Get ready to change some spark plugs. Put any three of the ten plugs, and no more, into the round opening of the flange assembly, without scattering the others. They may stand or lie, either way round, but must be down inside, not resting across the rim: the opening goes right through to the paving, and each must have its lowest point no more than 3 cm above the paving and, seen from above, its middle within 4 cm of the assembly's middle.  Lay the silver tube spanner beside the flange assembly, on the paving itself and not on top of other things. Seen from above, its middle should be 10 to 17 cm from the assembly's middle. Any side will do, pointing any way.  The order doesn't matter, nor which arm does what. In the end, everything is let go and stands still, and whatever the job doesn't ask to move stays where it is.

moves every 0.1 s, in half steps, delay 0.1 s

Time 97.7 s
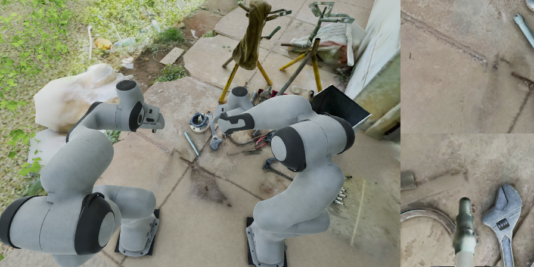C557 R546738423500599510400500501012e579622327 L441705390501600501600499493079e429621274

R449498545514482502500
R447496546514482502500
R444496546514482502500
R446498544514482502500
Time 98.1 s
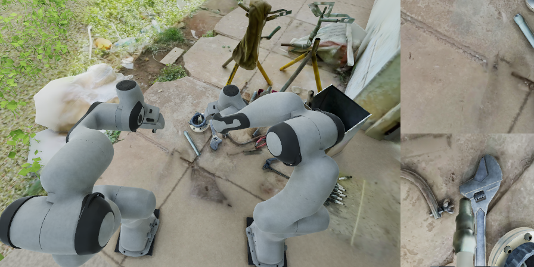C557 R535737433497598521401499487012e577625333 L441705390501600501600499493079e429621274

R445498547514482502500
R447500546514482502500
R447502546515482503500
R445504547515482503500
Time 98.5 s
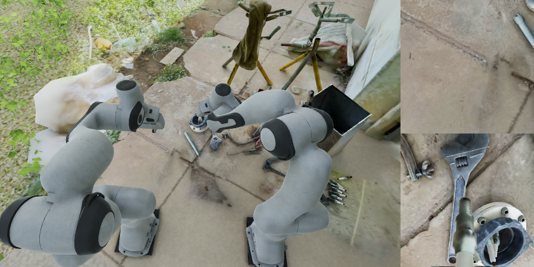C557 R523737442491595530404500473012e574629340 L441705390501600501600499493079e429621274

R447504546514482505500
R444506546514482505500
R451504541512484506500
R458508535511486504500
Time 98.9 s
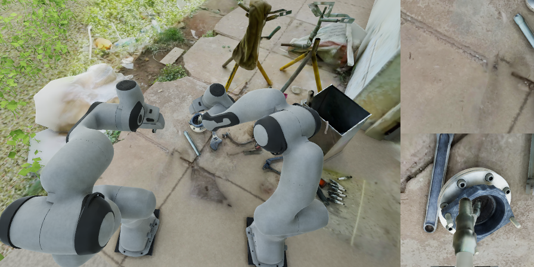C557 R511738451483591538408500460012e572635347 L441705390501600501600499493079e429621274

R468504527508488504500
R481502515504494502500
R484502512504496502500
R483502513504494502500
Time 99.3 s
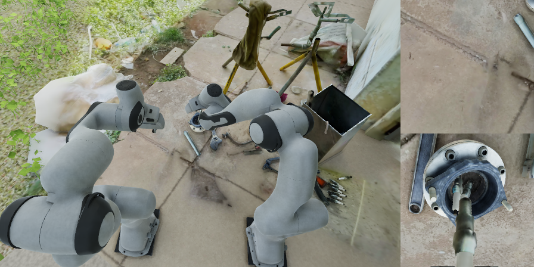C557 R505739456478588541411500454012e570640352 L441705390501600501600499493079e429621274

R482504516505494504500
R487504513
R490500510504496502500
R487500510
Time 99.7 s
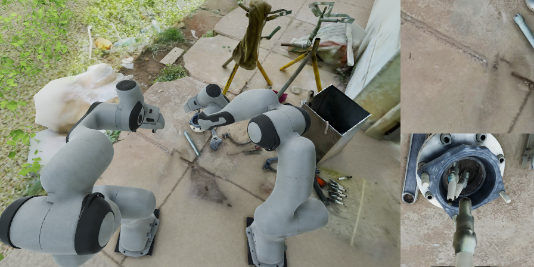C557 R502739458475587543413500450012e570643354 L441705390501600501600499493079e429621274

R486502511501496502500
R487504510501496502500
R492500506
hold
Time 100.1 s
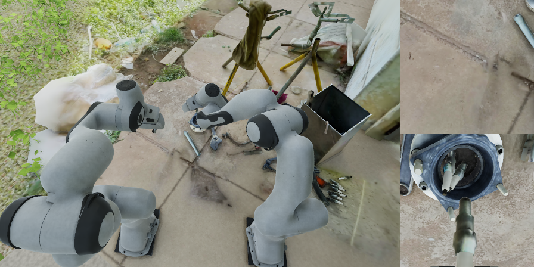C557 R500739460473586544414500448012e569644355 L441705390501600501600499493079e429621274

hold
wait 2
R503522500500502500500
R503542500500506500500
R503566500503510500500
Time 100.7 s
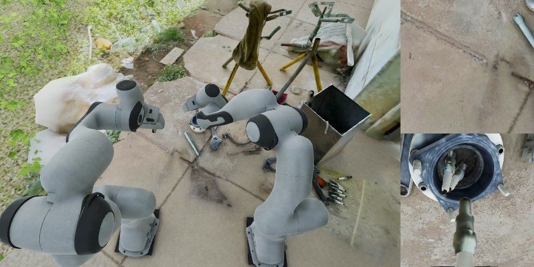C557 R500742460474586543414499449012e568646356 L441705390501600501600499493079e429621274

R502570499503510500500
R503562498503508500500
R504532502
R503524500
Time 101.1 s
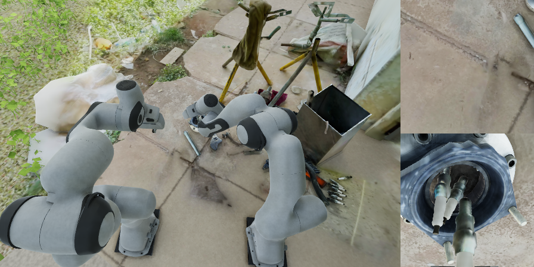C557 R501755459476586546411499454012e563651359 L441705390501600501600499493079e429621274

R502526496
R502536493
R502524496
R503514498
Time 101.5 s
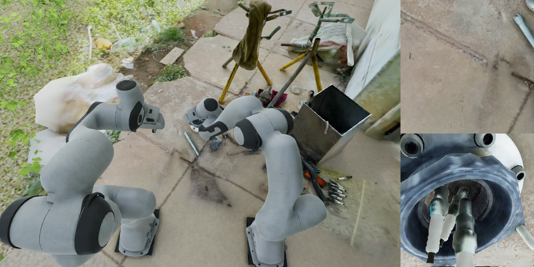C557 R501761458476586546411499454012e561654360 L441705390501600501600499493079e429621274

R502512496
R501516494
R502514496
R503510498
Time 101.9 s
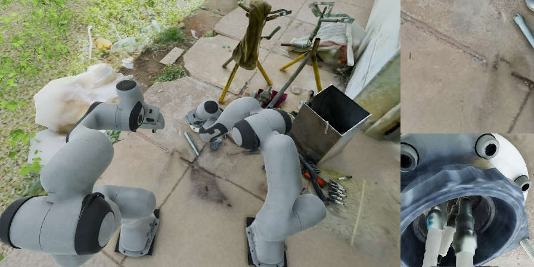C557 R502764457476586546411500454012e559655360 L441705390501600501600499493079e429621274

R503510498
R502512496
R502510499
hold
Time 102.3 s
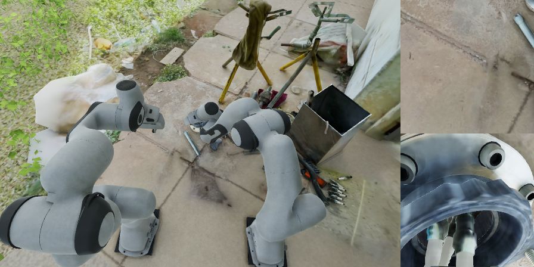C557 R502766457476586546411500454012e559656361 L441705390501600501600499493079e429621274

hold
hold
hold
R500498500500502500514
R500498500500502500513
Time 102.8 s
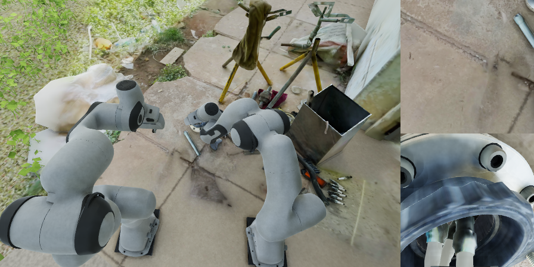C557 R502767457476585546411500455013e559657361 L441705390501600501600499493079e429621274

R500500500500500500511
hold
hold
hold
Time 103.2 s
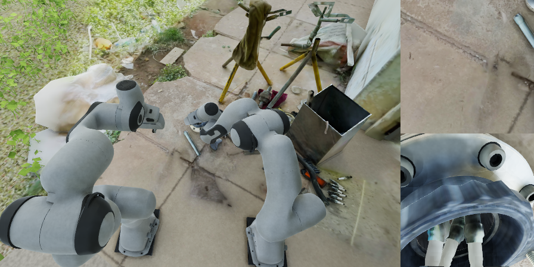C557 R502766457476585546411500455025e558656360 L441705390501600501600499493079e429621274

R499480498
R499460498
R500432500
R500422503
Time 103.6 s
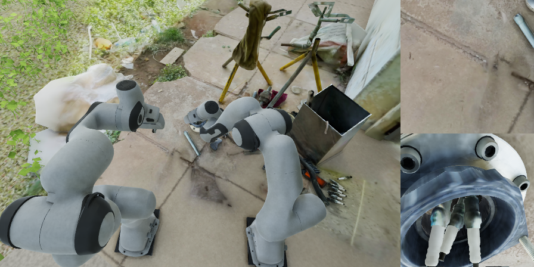C557 R502761457476585547411500455025e560653359 L441705390501600501600499493079e429621274

R498420507
R496424508
R495426509
R494424512
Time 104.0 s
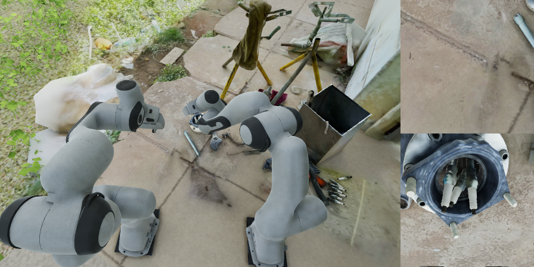C557 R501744459476585547411500455025e565645355 L441705390501600501600499493079e429621274

R496456508
R498490501
R498512497
R500504500
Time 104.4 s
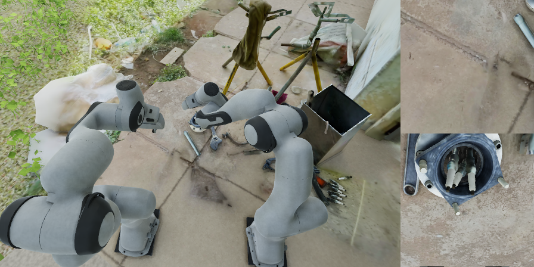C557 R500736460476586546411500455025e567642353 L441705390501600501600499493079e429621274

R501496502
hold
hold
hold
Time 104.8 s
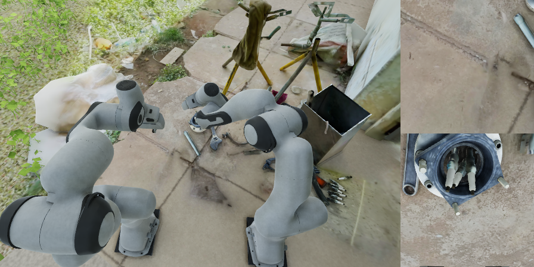C557 R501736460476585546411500455025e567642353 L441705390501600501600499493079e429621274

hold
hold
hold
hold
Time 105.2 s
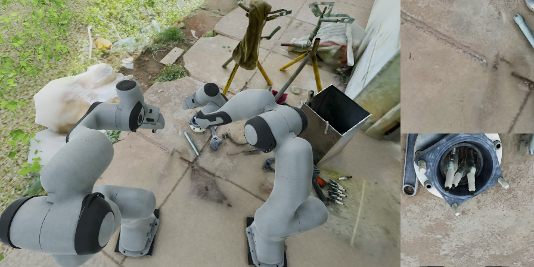C557 R501736460476585546411500455025e567642353 L441705390501600501600499493079e429621274

hold
hold
hold
hold
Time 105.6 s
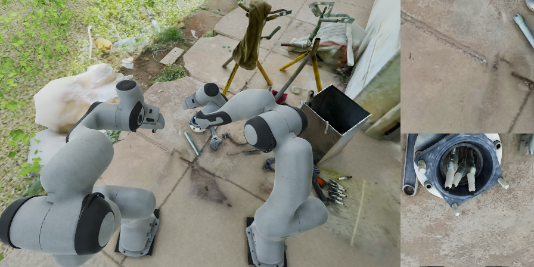C557 R501736460476585546411500455025e567642353 L441705390501600501600499493079e429621274

hold
hold
hold
hold
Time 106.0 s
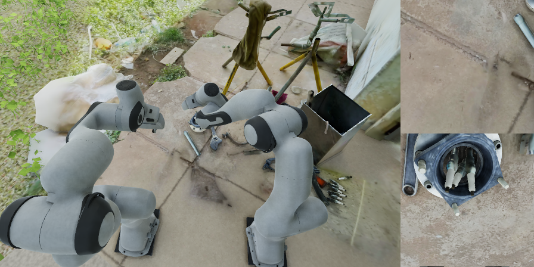C557 R501736460476585546411500455025e567642353 L441705390501600501600499493079e429621274

done
